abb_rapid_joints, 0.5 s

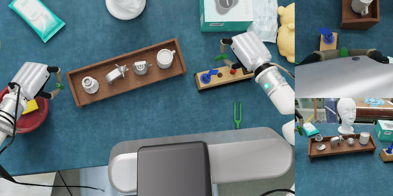R joints 59 -61 -26 -94 -61 68 19, 452 -274 179, 5 50 -87, 97 19 16, 14, tips -6 80 129, -6 120 135, -13 89 82, -31 89 77, -50 95 73. L joints -79 -63 42 -100 61 69 -32, 418 218 185, -13 -49 -86, 96 -28 1, 14, tips -6 74 128, -5 114 134, 6 83 82, 24 84 76, 43 90 74. Camera 210 -16 1111, 15 -2 -99, -12 -99 0
T_ROB_R: MoveAbsJ [59.4,-60.6,-25.9,-94.2,-60.8,68.1,19.3], vmax, fine, tool0;
T_ROB_R: g_MoveTo 13.5;
T_ROB_R: Set_thumb [-6.0,79.6,128.9];
T_ROB_R: Set_index [-5.7,119.5,134.7];
T_ROB_R: Set_middle [-13.5,88.6,82.5];
T_ROB_R: Set_ring [-30.9,89.0,77.1];
T_ROB_R: Set_little [-49.6,94.7,73.5];
T_ROB_L: MoveAbsJ [-79.2,-62.7,42.4,-100.3,60.7,68.6,-32.3], vmax, fine, tool0;
T_ROB_L: g_MoveTo 14.3;
T_ROB_L: Set_thumb [-5.9,74.0,127.5];
T_ROB_L: Set_index [-4.6,114.3,134.1];
T_ROB_L: Set_middle [6.3,83.4,81.6];
T_ROB_L: Set_ring [24.3,84.1,76.4];
T_ROB_L: Set_little [43.0,89.9,74.1];

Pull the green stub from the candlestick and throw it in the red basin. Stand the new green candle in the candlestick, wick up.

T_ROB_R: MoveAbsJ [55.4,-64.8,-23.1,-88.0,-70.8,77.5,26.8], vmax, fine, tool0;
T_ROB_R: g_MoveTo 0.0;
T_ROB_R: Set_thumb [-6.0,79.4,128.9];
T_ROB_L: MoveAbsJ [-66.6,-64.6,44.4,-89.8,67.5,73.7,-36.9], vmax, fine, tool0;
T_ROB_L: g_MoveTo 0.0;
T_ROB_L: Set_thumb [-6.0,73.8,127.6];
T_ROB_L: Set_ring [24.3,84.1,76.5];
T_ROB_L: Set_little [43.0,89.9,74.0];
